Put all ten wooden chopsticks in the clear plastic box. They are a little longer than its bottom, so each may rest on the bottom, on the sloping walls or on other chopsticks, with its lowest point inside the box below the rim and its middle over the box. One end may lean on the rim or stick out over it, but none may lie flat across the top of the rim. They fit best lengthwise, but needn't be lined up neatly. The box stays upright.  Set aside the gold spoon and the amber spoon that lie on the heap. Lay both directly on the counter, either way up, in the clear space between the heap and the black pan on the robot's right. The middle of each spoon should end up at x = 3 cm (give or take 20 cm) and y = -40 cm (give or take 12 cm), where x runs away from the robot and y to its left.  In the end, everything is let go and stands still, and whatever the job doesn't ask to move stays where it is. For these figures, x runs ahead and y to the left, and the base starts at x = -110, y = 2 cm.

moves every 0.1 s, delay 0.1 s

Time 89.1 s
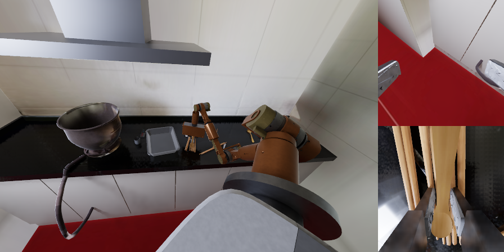C537 R517672424500600500598500482014e559642366 L308698258446565554569497572084e406656158 E453538

R500482500
R500477500
R500474500
R500485501
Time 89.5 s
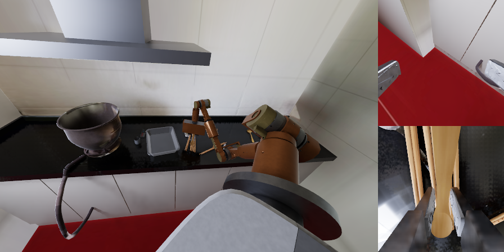C537 R517663423501600500598499482014e558640368 L308698258446565554569497572084e406656158 E453538

R500497501
hold
hold
R513499505
R526499509
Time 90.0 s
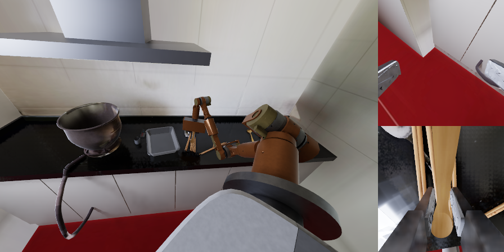C537 R518662424500600500598500483014e560639370 L308698258446565554569497573084e406656158 E453538

R542499514500502500490
R555499518
R560499520500502499490
R561499520500503499490
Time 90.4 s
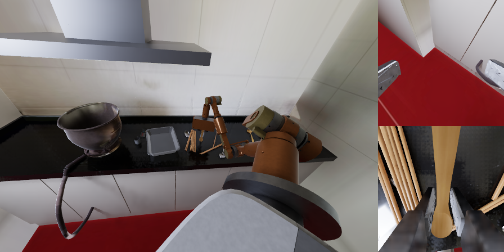C537 R540661431501600500598499480014e573637371 L308698258446565554569497572084e406656158 E453538

R561499520
R561499520500502500490
R561499520500503500490
R560499520500503500490
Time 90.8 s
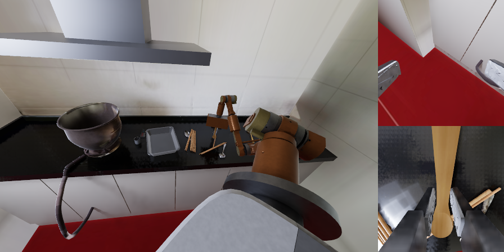C537 R566661440501600500597499477014e589632372 L308698258446565554569497572084e406656158 E453538

R561500520
R561502520500502500490
R561502520
R560503519500502499490
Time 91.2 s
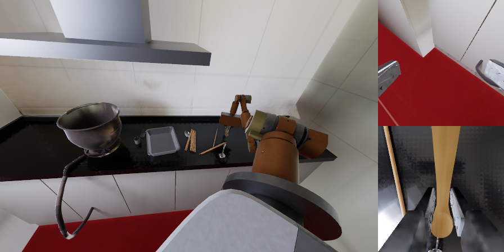C537 R592661448500600500597500474014e603624374 L308698258446565554569497572084e406656158 E453538

R560504519500503499490
R560505520
R553514517500502500490
R545523515
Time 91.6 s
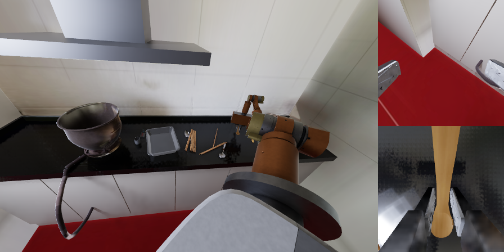C537 R617664457500600501596500471014e612616375 L308698258446565554569497572084e406656158 E453538

R525524508
R508522501
R502512500500501500516
R500503500500501500516
